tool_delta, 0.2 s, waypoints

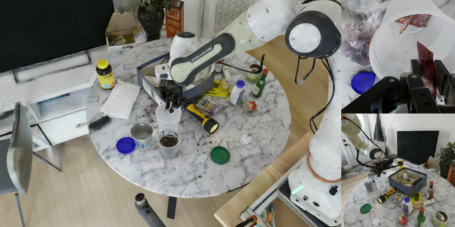R -3 926 743, -17 96 -21, 79 0 -62, 22. Camera 1091, 0 79 61, 100 0 0

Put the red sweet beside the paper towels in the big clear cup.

R503495563499501499478
